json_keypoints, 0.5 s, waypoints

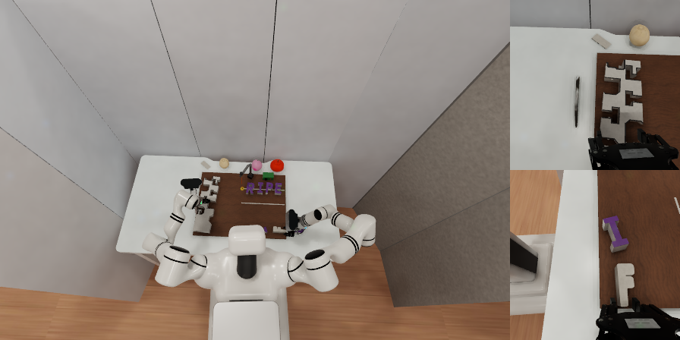R 260 -190 41, 1 38 -93, 100 -2 0, 31. L 386 267 107, 35 2 -94, 7 -100 0, 61. Camera -140 -18 1452, 48 0 -88, 3 -100 1
{"right": {"points": [259.0, -234.7, 151.7, 234.6, -189.2, 40.5, 285.2, -190.1, 40.5]}, "left": {"points": [343.7, 264.4, 219.3, 388.6, 226.5, 107.0, 383.0, 307.7, 106.9]}}

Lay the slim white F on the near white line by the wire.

{"right": {"points": [258.9, -231.1, 145.6, 249.8, -185.5, 34.5, 269.8, -185.8, 34.5]}, "left": {"points": [342.9, 263.7, 218.9, 387.7, 225.5, 106.6, 382.1, 307.3, 106.5]}}
